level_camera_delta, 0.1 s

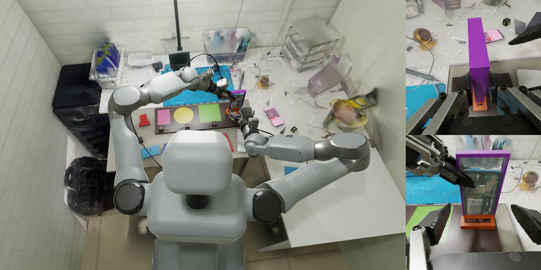R 203 991 743, -10 37 93, 99 -1 11, 87. L 178 985 804, 78 61 9, 11 0 -99, 18. Camera 1140, 1 87 50, 100 -1 0

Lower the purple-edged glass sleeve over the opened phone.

R500500500500500500501 L499510500500500500482
